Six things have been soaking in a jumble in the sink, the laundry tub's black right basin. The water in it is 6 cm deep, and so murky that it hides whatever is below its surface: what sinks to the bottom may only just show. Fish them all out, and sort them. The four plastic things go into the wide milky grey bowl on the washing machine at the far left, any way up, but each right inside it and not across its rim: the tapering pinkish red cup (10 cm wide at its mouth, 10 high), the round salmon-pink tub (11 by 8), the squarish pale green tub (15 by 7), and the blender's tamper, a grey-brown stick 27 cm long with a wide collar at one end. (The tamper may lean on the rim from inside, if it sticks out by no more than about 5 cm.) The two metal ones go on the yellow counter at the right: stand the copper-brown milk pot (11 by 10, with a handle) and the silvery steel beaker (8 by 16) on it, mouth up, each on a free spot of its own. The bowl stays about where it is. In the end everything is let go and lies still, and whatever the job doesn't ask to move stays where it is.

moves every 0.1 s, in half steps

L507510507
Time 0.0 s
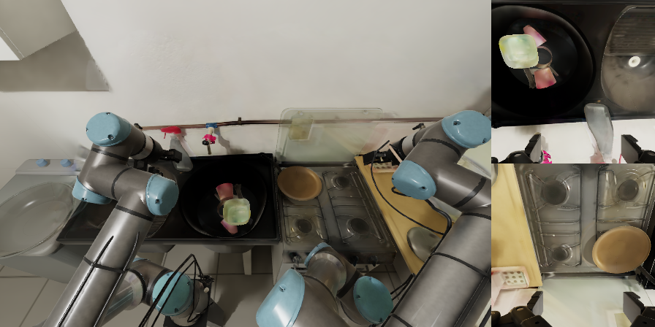C549 R611634367504587549400502505088 L423634373500587550400499501087

L522536528496502496500
L545578557489502493500
L573632586483504487500
L597690606474504482500
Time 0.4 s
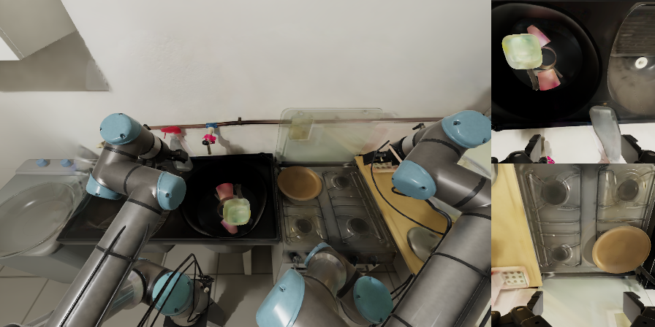C549 R611634367504587549400502505088 L426639377501588548400501501087

L581664588479504486500
L591704587474504482500
L597742578470502480500
L577700558477502484500
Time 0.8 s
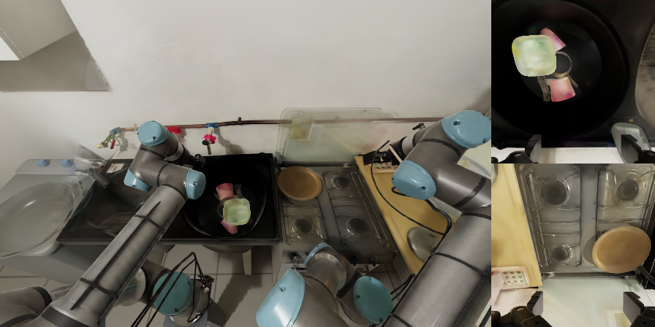C549 R611634367504587549400502505088 L439666390510592537400509502087

L584740545470502480500
L584764523468502479500
L567716511472502482500
L565736491470500480500
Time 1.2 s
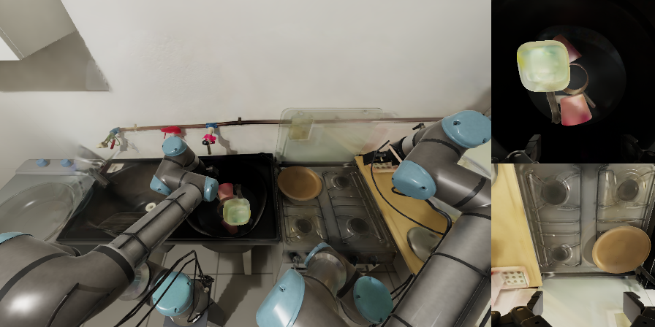C549 R611634367504587549400502505088 L448691395516595527401517502087

L560740467468500481500
L556744447468498479500
L549730432468498481500
L540696428472498482500
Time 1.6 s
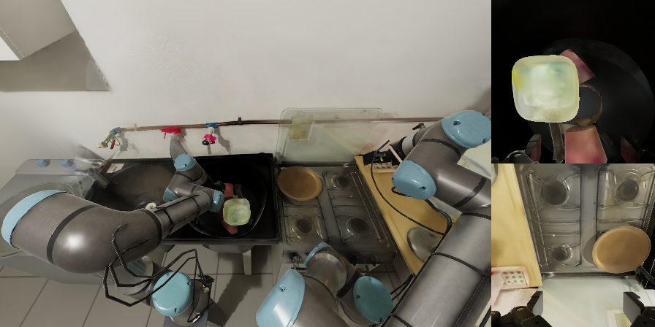C549 R611634367504587549400502505088 L455722390525596514403526499087

L527644438479498486500
L518594456485500491500
L510554473492500495500
L505528486
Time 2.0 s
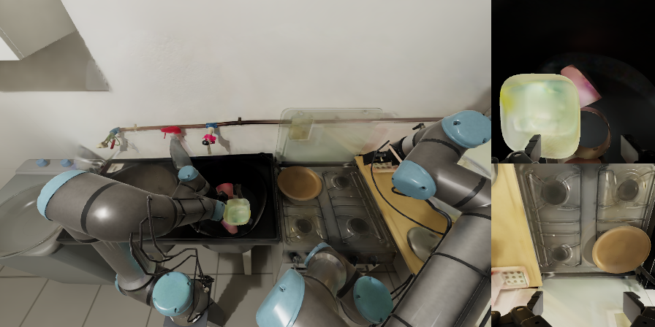C549 R611634367504587549400502505088 L458736384529595507405530496087

L503514492
L502506496
hold
hold
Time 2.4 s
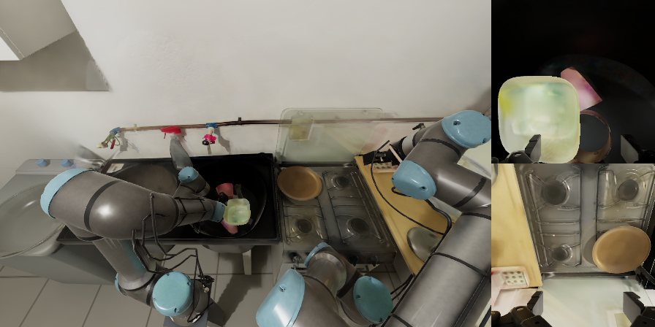C549 R611634367504587549400502505088 L458737383530595506405530496087

hold
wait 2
L502510502498500500460
L506520502496500498460
L510530503496500498460
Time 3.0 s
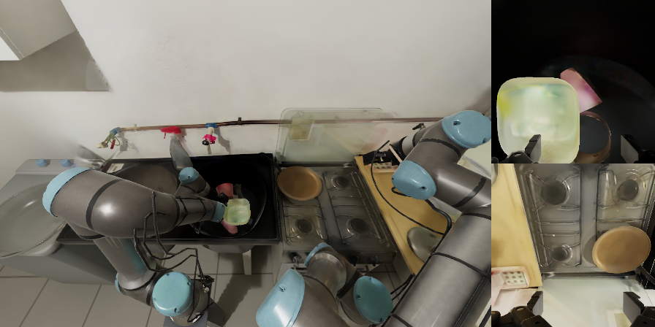C549 R611634367504587549400502505088 L458738383530595505405530496081

L512534505
L514538505496500498465
L514540505496500498479
L514542505496500498493
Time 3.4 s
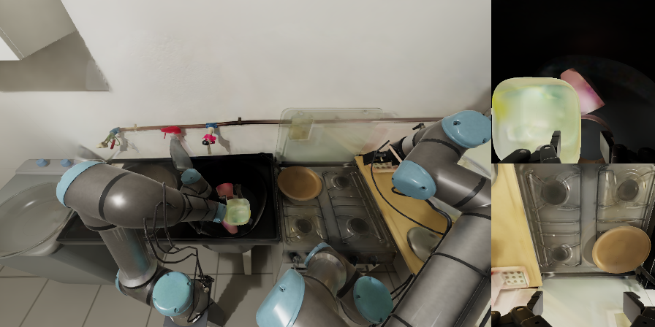C549 R611634367504587549400502505088 L460742383531595504405531495047

L514542505496500498493
L514544505
L516544505
L516546505
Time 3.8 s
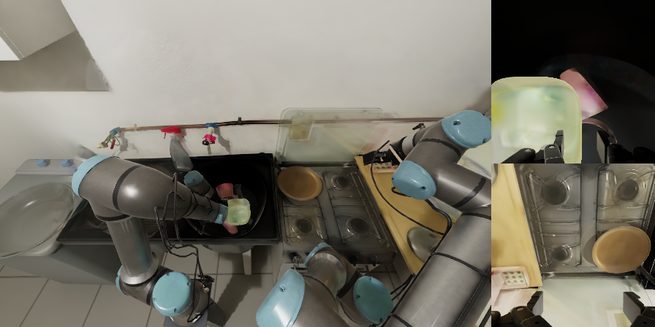C549 R611634367504587549400502505088 L462748384531595502405531495040

L516544505
L514542503
L512538503
L510532501
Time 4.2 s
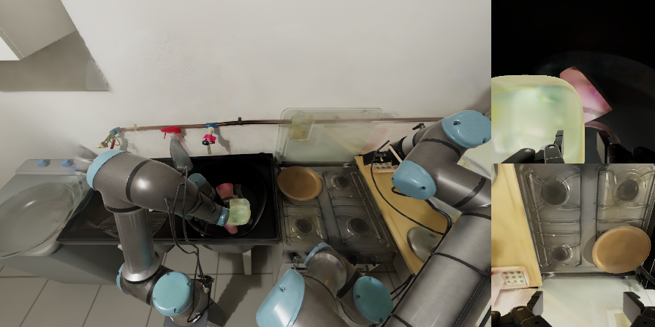C549 R611634367504587549400502505088 L463753384531595502405531495040

L508526501
L506520500
L504514502
L502510500
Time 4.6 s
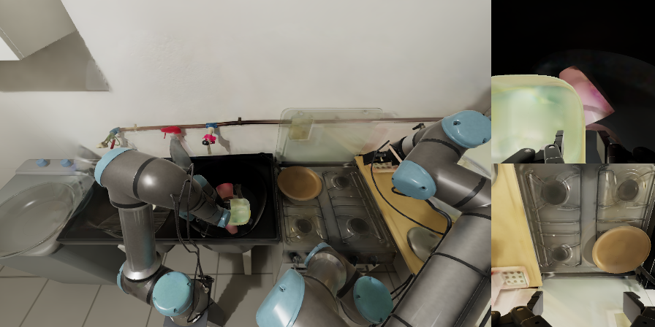C549 R611634367504587549400502505088 L464756384531595502405531495040

L502508500
L500504500502500500460
L500504500502500500460
L500502500500500500460
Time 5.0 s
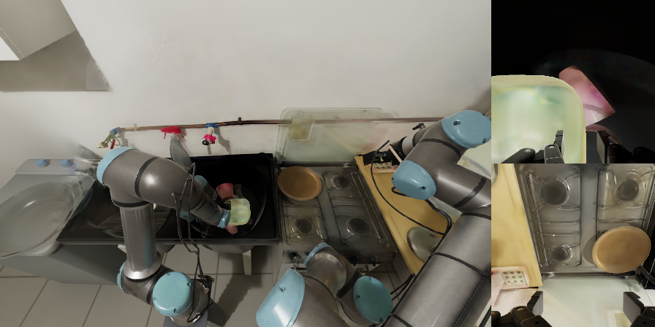C549 R611634367504587549400502505088 L465756384531595503405532495034

hold
L500500502500500500472
L500500502500500500486
hold
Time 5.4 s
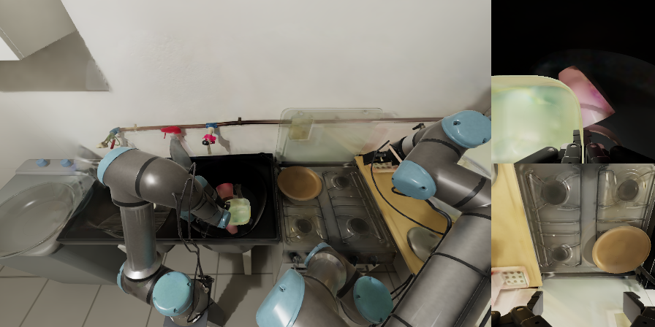C549 R611634367504587549400502505088 L464757384531595502405531495004

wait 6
L500488500
L500476502
L500464502
L500454506
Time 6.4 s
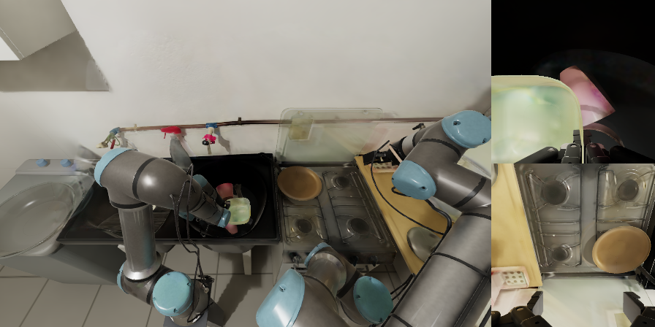C549 R611634367504587549400502505087 L464755384531595502405531495004

L500452506
L500450506
L500448506
L502448506
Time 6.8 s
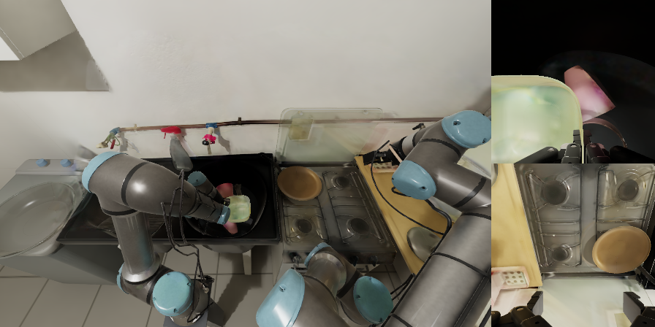C549 R611634367504587549400502505087 L464750385531595502405531495004

L502448506
L502448506
L502460504
L500472504
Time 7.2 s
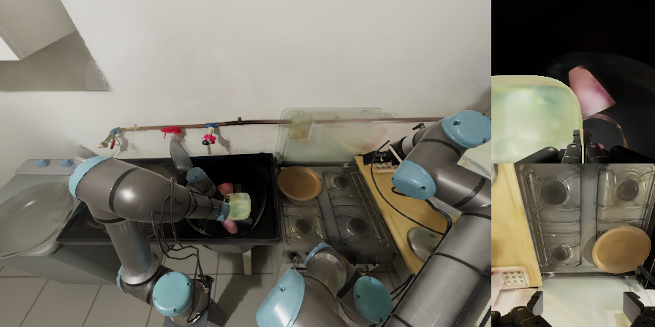C549 R611634367504587549400502505087 L465743385531595502405531495004

L500484502
L500490502
L500494502
L500496502
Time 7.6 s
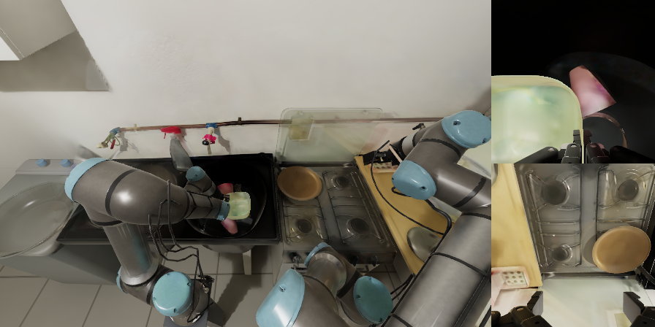C549 R611634367504587549400502505087 L465742385531595502405531495004

hold
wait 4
L491496507500496502497
L460484525498482502497
L410464554497462506497
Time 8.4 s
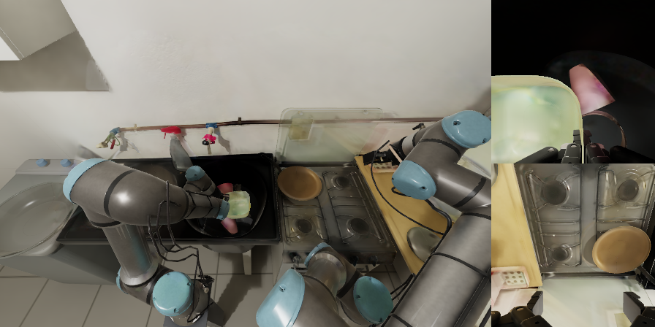C549 R611634367504587549400502505087 L463741387531595503405531493004

L346440579495436508497
L277410595493412511497
L306422576495424508497
L255400570493410509497
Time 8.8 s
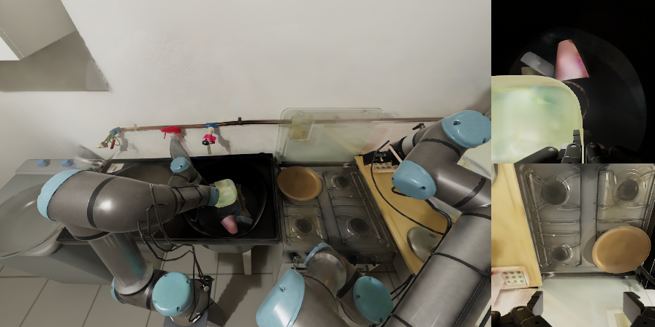C549 R611634367504587549400502505087 L442733397526596509411527465004

L313424545495432506497
L254396532493414507497
L309418518494434504497
L245388495493412507497
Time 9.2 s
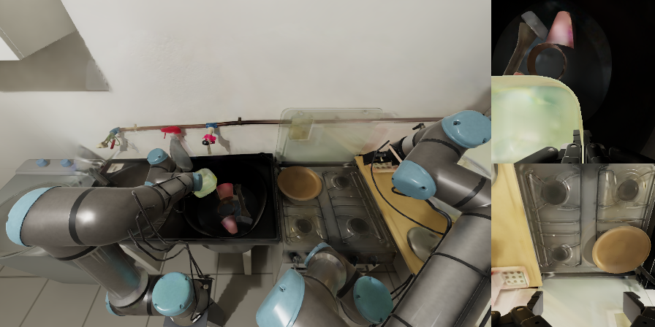C549 R611634367504587549400502505087 L417722402519597514426524437004

L300412488494432504497
L244380459493412507497
L302406460494432504497
L255378426493414507497
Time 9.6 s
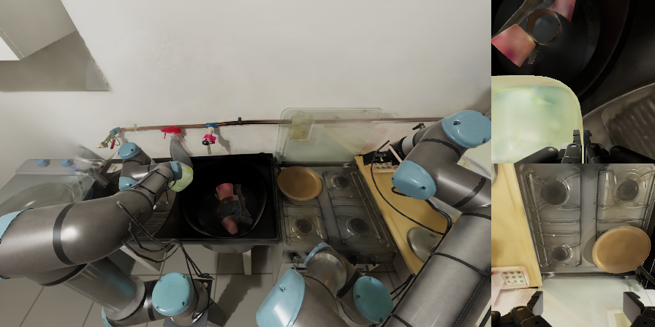C549 R611634367504587549400502505087 L389710399512598517449520416004

L314406435494434504497
L279382400492418505497
L335410417494438504497
L314392385494428504497
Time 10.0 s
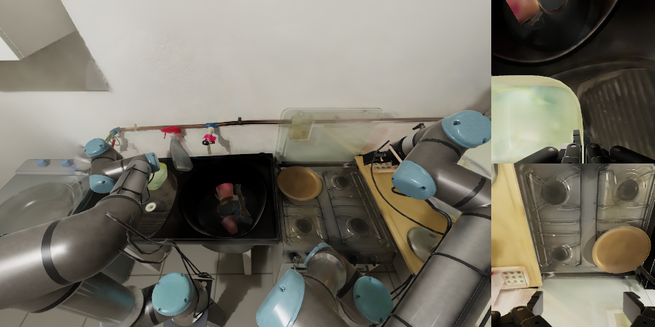C549 R611634367504587549400502505087 L365697390505598517476517404004

L314384365494426504497
L354406388496440504497
L368412386496444504497
L402432408496456502497
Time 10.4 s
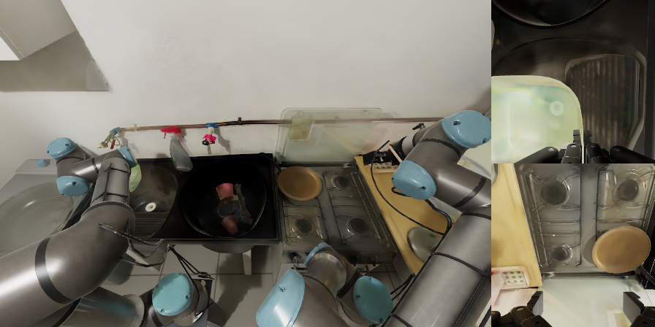C549 R611634367504587549400502505087 L346685376499599515502515401004

L434452433498470502497
L458470457498480500497
L478484476498490500497
L489492489
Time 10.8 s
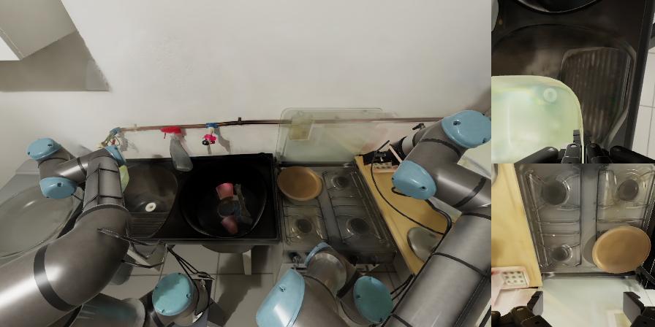C549 R611634367504587549400502505087 L340680370497599514512515402004

L496496494
hold
hold
hold
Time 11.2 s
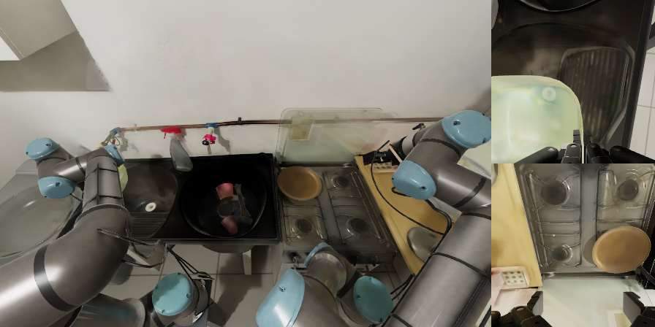C549 R611634367504587549400502505087 L340680369497599514512514402004

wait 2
L489502507502496500497
L456502524502486500497
L404506548504472500497
L341518573506456498497
L276534589506440498497
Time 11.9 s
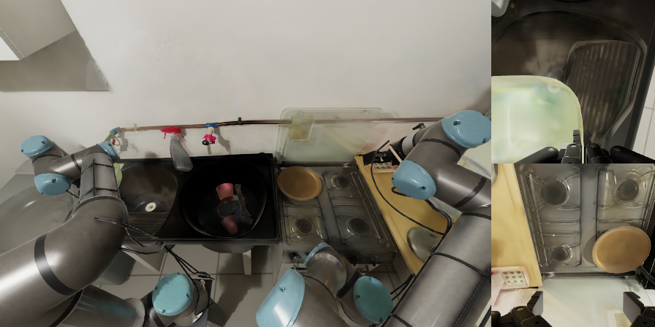C549 R611634367504587549400502505087 L330680374496599515522515404004

L309534574506448498497
L269556571506438498497
L236582560508430497497
L283572544506444498497
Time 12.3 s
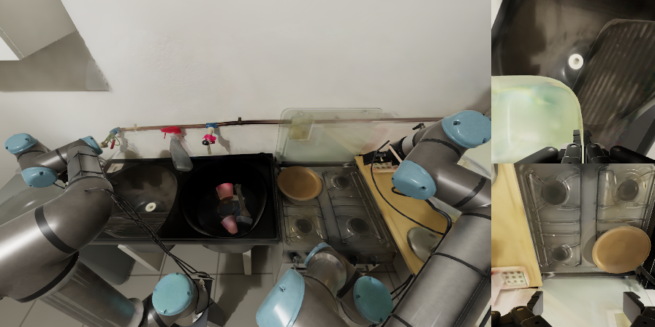C549 R611634367504587549400502505087 L303686383493598516546517413004

L250600533508436497497
L315580517506452498497
L286606506508444497497
L272628489508440497497
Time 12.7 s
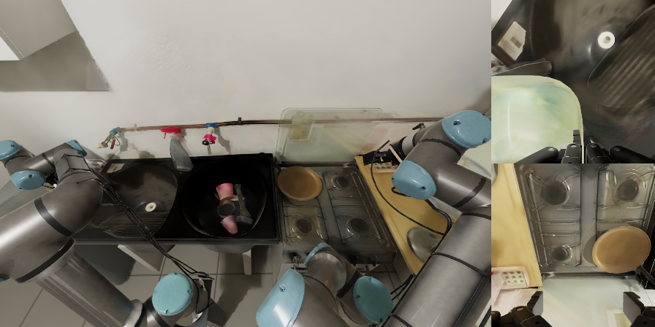C549 R611634367504587549400502505087 L277696386490598517565519427004

L316608487506452500497
L315618475506450500497
L337614469506456500497
L367598469506462500497
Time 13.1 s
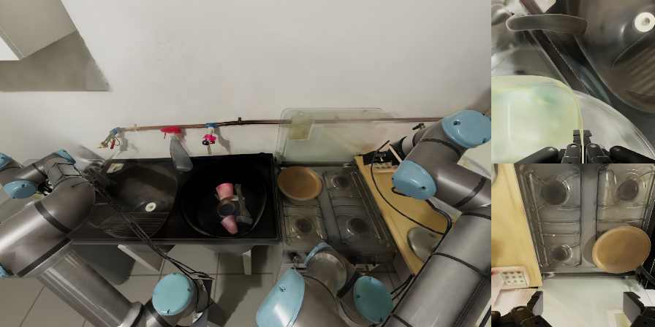C549 R611634367504587549400502505087 L256708384487598517578520441004

L406572476504474500497
L443546485502484500497
L469528490502492500497
L486516495
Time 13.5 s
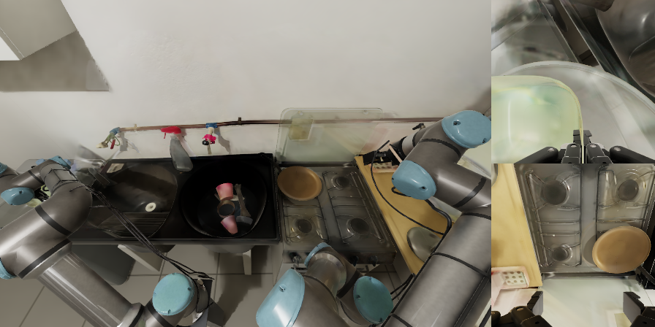C549 R611634367504587549400502505087 L245716381485597517584521450004

L494510498
L498508500
L500506500
hold
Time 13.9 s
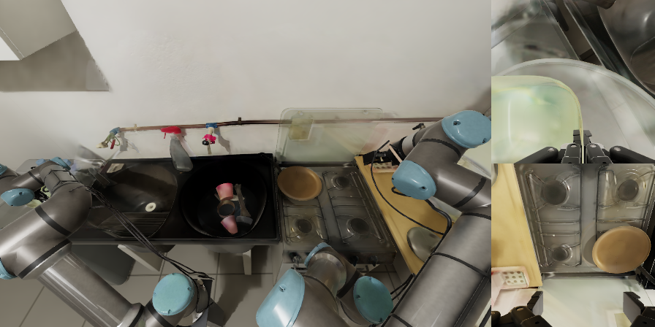C549 R611634367504587549400502505087 L244717381485597517584522450004

hold
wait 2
L502510494
L501520488498500500497
L501528482498500502497
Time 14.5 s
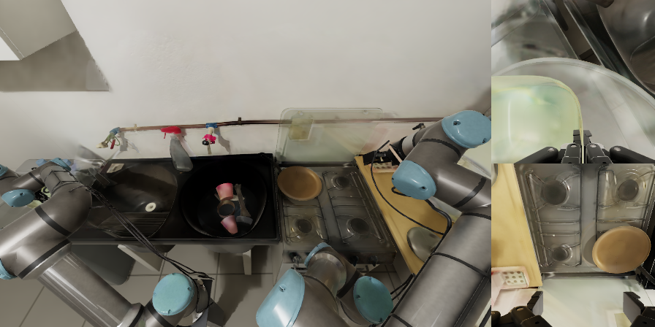C549 R611634367504587549400502505087 L245718381485597517584521450004

L500534478
L500530480496500504497
L499532484
L499534490
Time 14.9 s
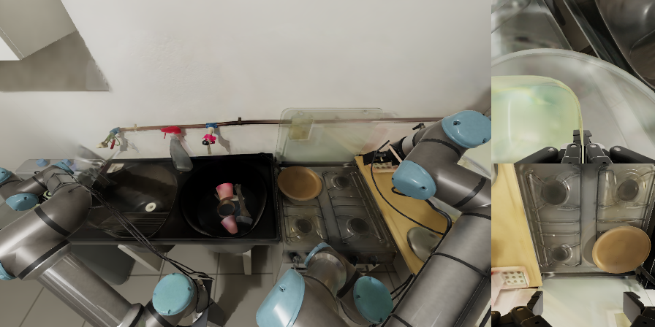C549 R611634367504587549400502505087 L245722378485597516584522450004

L498536496
L500536498
L500538500
L500536500
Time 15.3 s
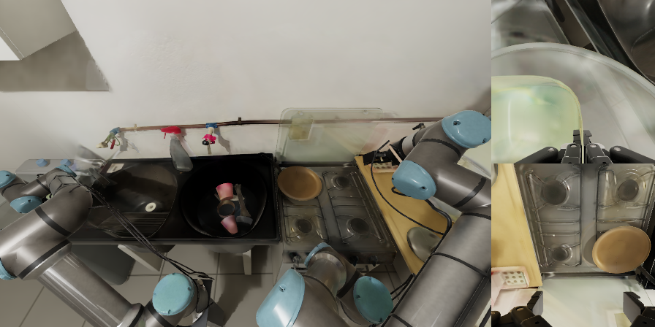C549 R611634367504587549400502505087 L245727378484597516584522450004

L500528500
L500522500
L500516500
L500510500
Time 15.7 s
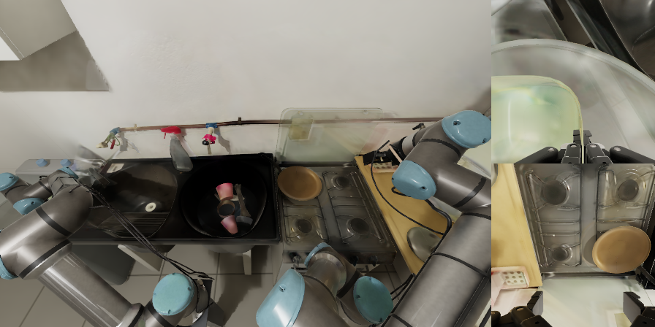C549 R611634367504587549400502505087 L245730378484597516584522450004

L500506500500500500529
L500504502500500500529
L500502502500500500529
L500500502500500500529
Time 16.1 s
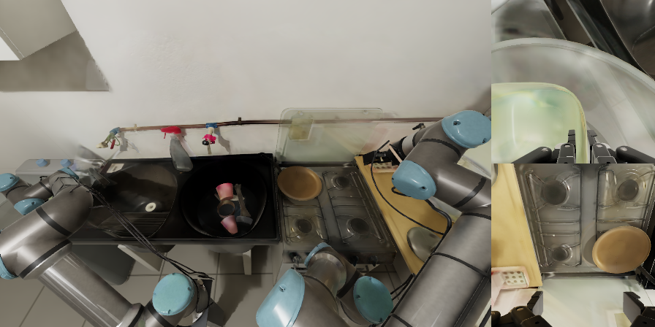C549 R611634367504587549400502505087 L245730378484597516584522450022

L500500500500500500518
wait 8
L502488498
L504476498
L506464496
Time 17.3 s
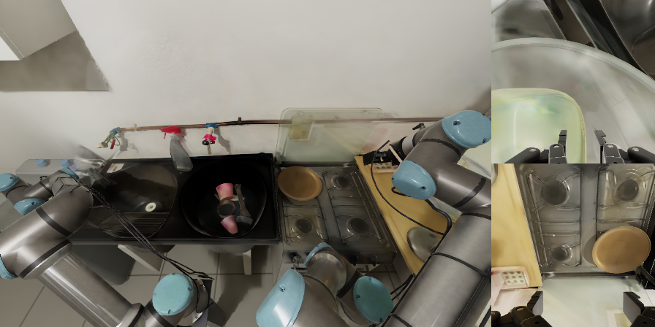C549 R611634367504587549400502505087 L245730378484597515584522450033

L505454494
L507450491
L505460494
L504460496500500500528
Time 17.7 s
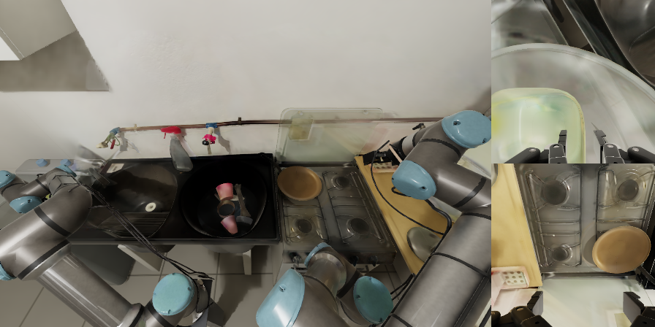C549 R611634367504587549400502505087 L246725377484597516584522450033

L502458496500500500528
L502454498500500500528
L500448498500500500528
L500444498500500500516
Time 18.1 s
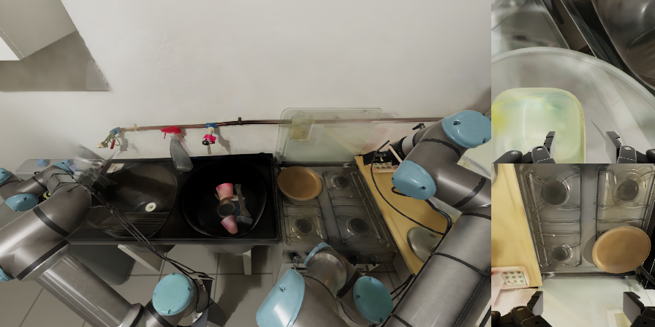C549 R611634367504587549400502505087 L246721377484597515584522450059

L498456498
L498468498
L498478498
L498486498
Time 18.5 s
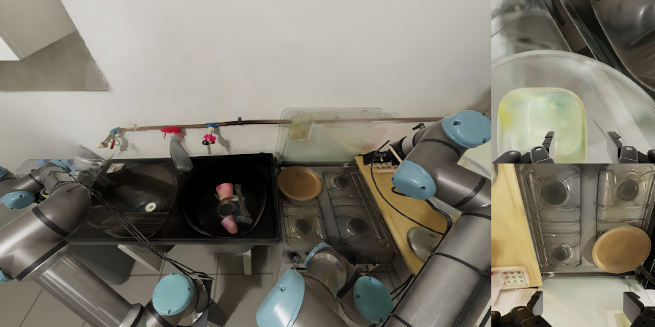C549 R611634367504587549400502505087 L246717377484598515584521450061

L498490498
L500492500
L500494500
L500496500
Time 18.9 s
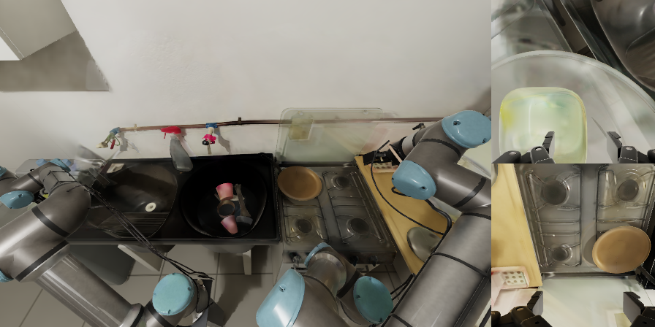C549 R611634367504587549400502505087 L246716377484598515584522450061

hold
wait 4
L511498507500504500500
L543490531496510500500
L593474563490522501500
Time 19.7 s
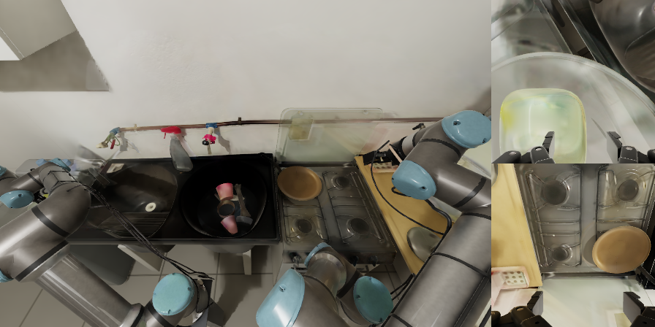C549 R611634367504587549400502505087 L247715378484598515583522449061

L657458600484536501500
L725442626476552502500
L695452604478544502500
L746442608474556504500
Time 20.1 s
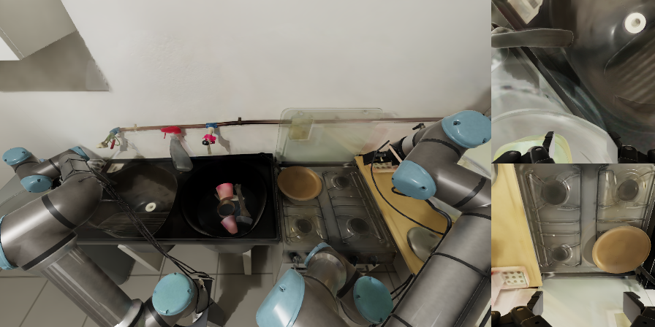C549 R611634367504587549400502505087 L269709391486598510573518434061

L687458577480542504500
L745448578474556506500
L691460555480544504500
L759452549472560506500
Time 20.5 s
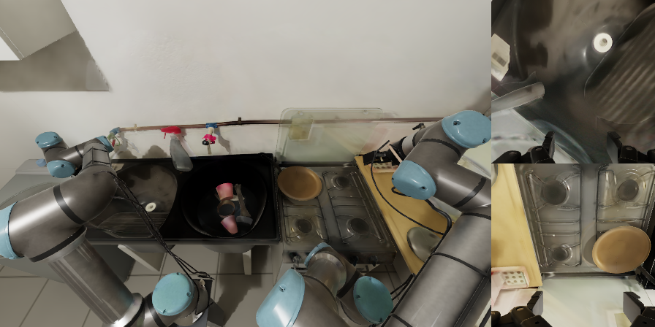C549 R611634367504587549400502505087 L291704399485599505560513421061

L701464534478548506500
L766456518471564510500
L707468507477550508500
L764464484469568513500
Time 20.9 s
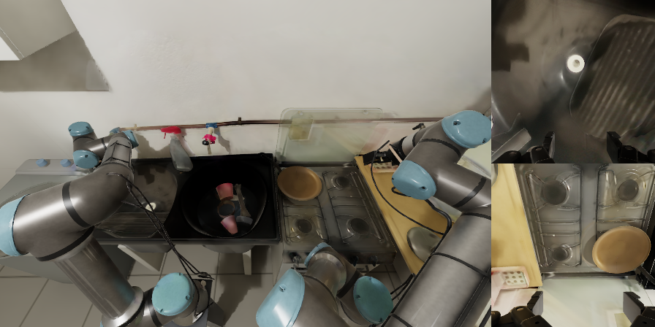C549 R611634367504587549400502505087 L323698403482598497537504407061

L701474482477554510500
L749472454469572515500
L776476417465588519500
L726484423471574516500
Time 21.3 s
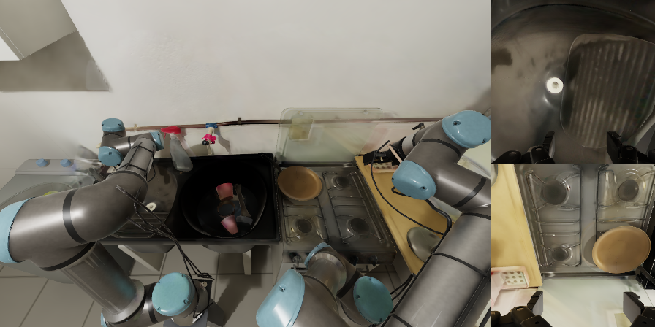C549 R611634367504587549400502505087 L352695399475597492509494401061

L736492390468586521500
L722504363464594525500
L669506386472576520500
L658516367470584525500
